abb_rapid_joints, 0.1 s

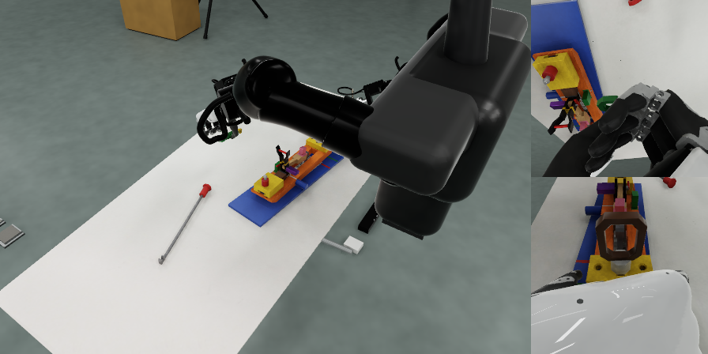R joints 38 -46 -6 81 -57 -26 17, 366 -217 50, 6 86 -51, 100 -7 0, 87, tips -34 88 226, -23 191 198, -40 120 158, -60 125 150, -80 130 142. L joints -101 16 35 -72 43 -2 14, 507 70 176, -8 -46 -89, 98 -21 2, 17, tips 36 129 220, 32 162 207, 41 123 159, 61 128 151, 82 134 144. Camera -118 796 841, 43 -62 -65, -82 -57 0
T_ROB_R: MoveAbsJ [37.6,-46.2,-5.8,81.0,-57.0,-25.7,16.7], vmax, fine, tool0;
T_ROB_R: g_MoveTo 86.9;
T_ROB_R: Set_thumb [-34.4,88.1,226.0];
T_ROB_R: Set_index [-23.3,190.9,197.7];
T_ROB_R: Set_middle [-39.5,119.9,158.5];
T_ROB_R: Set_ring [-60.1,124.9,150.1];
T_ROB_R: Set_little [-80.2,130.0,142.2];
T_ROB_L: MoveAbsJ [-101.0,16.2,34.6,-71.9,43.1,-2.3,14.3], vmax, fine, tool0;
T_ROB_L: g_MoveTo 16.5;
T_ROB_L: Set_thumb [36.3,129.0,220.5];
T_ROB_L: Set_index [32.3,162.1,206.9];
T_ROB_L: Set_middle [40.9,122.6,159.0];
T_ROB_L: Set_ring [61.3,127.7,150.9];
T_ROB_L: Set_little [81.7,134.4,144.4];

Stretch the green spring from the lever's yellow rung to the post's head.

T_ROB_R: MoveAbsJ [37.6,-44.9,-6.1,80.7,-57.4,-26.3,15.7], vmax, fine, tool0;
T_ROB_R: g_MoveTo 93.2;
T_ROB_R: Set_thumb [-34.5,88.7,226.0];
T_ROB_R: Set_index [-23.5,190.6,197.9];
T_ROB_R: Set_little [-80.1,130.0,142.1];
T_ROB_L: g_MoveTo 0.0;
T_ROB_L: Set_thumb [36.3,128.5,220.7];
T_ROB_L: Set_index [32.3,162.2,206.9];
